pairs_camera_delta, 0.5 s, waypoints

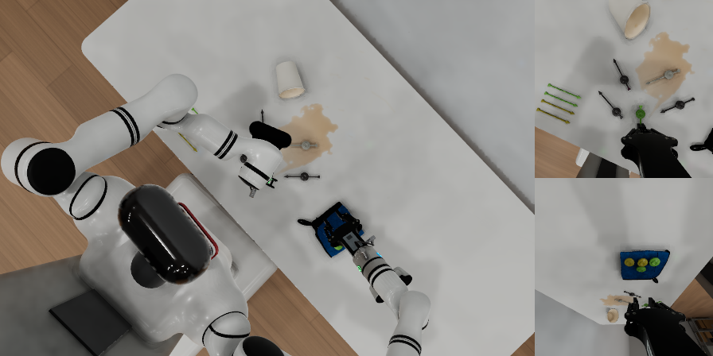R 165 103 1225, -39 -53 76, -83 56 -3, 30. L -20 2 1299, 0 7 100, 92 40 -3, 2. Camera 1321, 0 -7 -100

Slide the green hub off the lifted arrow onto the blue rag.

R: position x=-4 y=-4 z=-1 rotation rx=+0.1 ry=-0.1 rz=-0.1 grip=+7 | L: position x=+10 y=-26 z=-37 rotation rx=+0.4 ry=+2.5 rz=+36.5 grip=-2
